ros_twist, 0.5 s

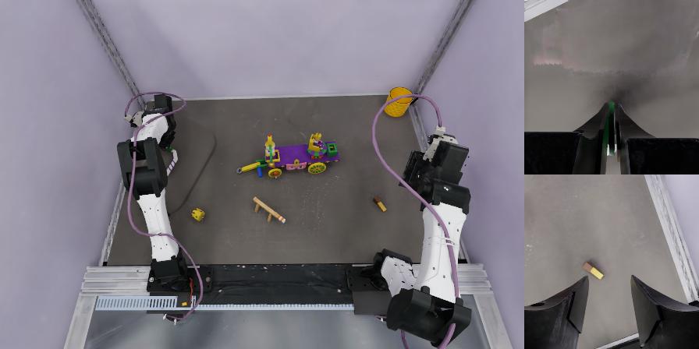R 239 -395 197, 67 -25 -69, -34 -94 1, 48. L 494 438 26, 22 55 -80, 93 -36 1, 5. Camera -162 12 954, 49 4 -87, 0 -100 -4

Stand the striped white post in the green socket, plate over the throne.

right_twist: {linear: {x: 0.000, y: 0.000, z: 0.000}, angular: {x: 0.00, y: 0.00, z: 0.00}}
right_gripper: {position: 0.048}
left_twist: {linear: {x: -0.045, y: -0.052, z: 0.019}, angular: {x: -0.08, y: 0.05, z: 0.25}}
left_gripper: {position: 0.000}
